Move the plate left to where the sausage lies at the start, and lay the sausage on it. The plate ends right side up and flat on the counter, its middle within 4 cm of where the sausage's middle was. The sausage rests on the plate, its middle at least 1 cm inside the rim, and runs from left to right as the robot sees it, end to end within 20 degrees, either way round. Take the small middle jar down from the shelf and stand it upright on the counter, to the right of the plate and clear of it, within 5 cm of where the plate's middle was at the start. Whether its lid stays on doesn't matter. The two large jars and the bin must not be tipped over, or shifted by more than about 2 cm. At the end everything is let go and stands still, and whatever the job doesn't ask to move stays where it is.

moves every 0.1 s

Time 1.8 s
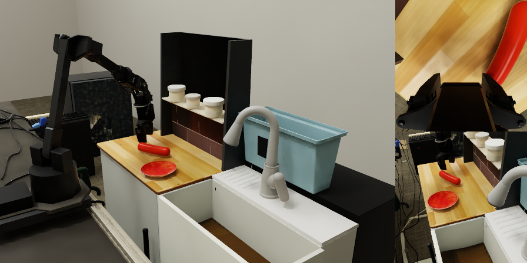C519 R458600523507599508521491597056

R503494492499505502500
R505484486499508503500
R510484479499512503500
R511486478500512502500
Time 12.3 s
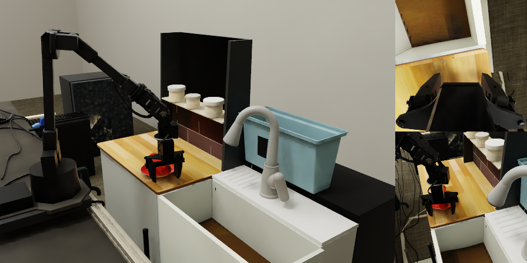C519 R478604460500600501593500538056

R496497513501499499500
R497498519501497499500
R499499523500496499500
R498499529500494500500
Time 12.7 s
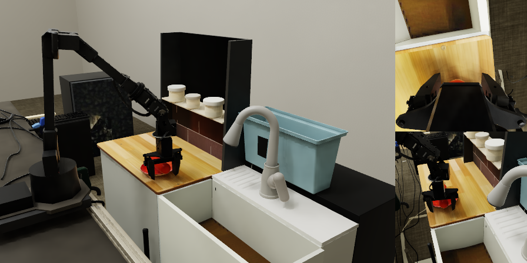C519 R476604466500600501591500541056

R495499535500491500500
R495499539500491500500
R495499540500491500500
R495499539499490500500
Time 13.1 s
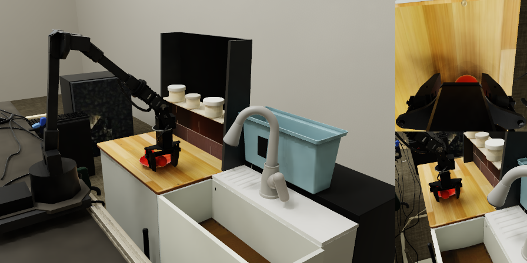C519 R475605480500600501587499550056

R495499537498489500500
R495499536499490499500
R494499536499491499500
R494499528499493500500
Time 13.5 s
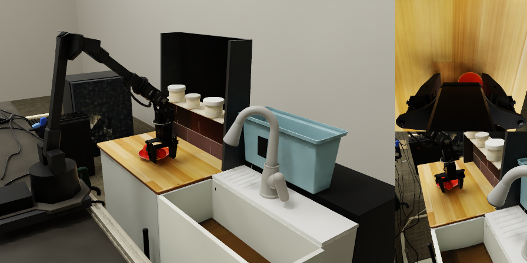C519 R473605492500600501581500559056

R496499521500494500500
R503488504500497499500
R511476492
R509471492
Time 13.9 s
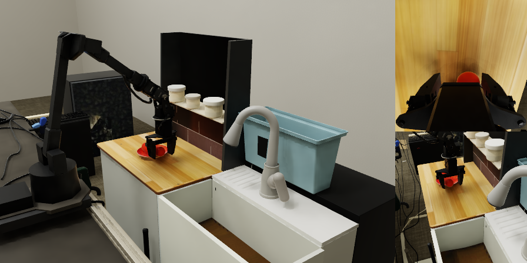C519 R473603494498600499579503561056

R508466497502501497500
R504478500
R503490500
R501496499
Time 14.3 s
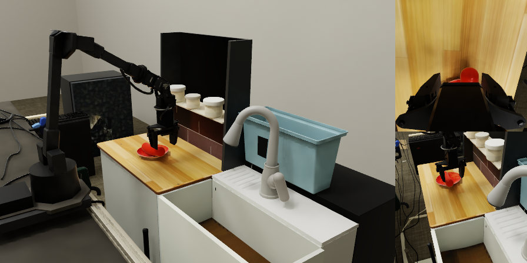C519 R474595494500600501580500560056

R501496500
R501496500
R501496500
R501497500
R501498500
hold
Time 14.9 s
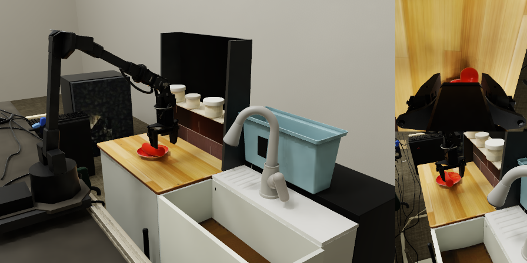C519 R475595493500600501580500560056

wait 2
R501492506499493498500
R500485512498486496500
R502480516497483494500
R502476518497482493500
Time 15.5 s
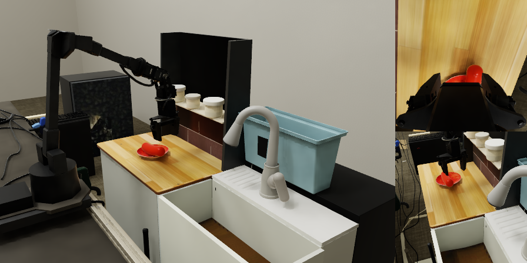C519 R477588496506600497569498573056

R503476518497482493500
R504475517497482493500
R504478517497482494500
R503481517496482494500
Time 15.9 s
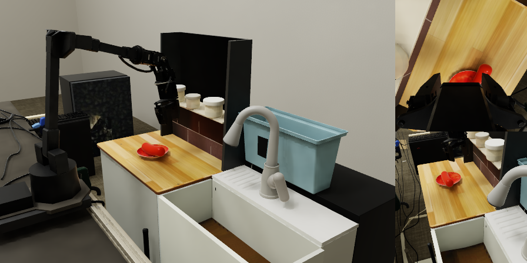C519 R479578502517598496548496587056

R504481517496482494500
R504479518496482494500
R506479518496482494500
R507481519496481494500
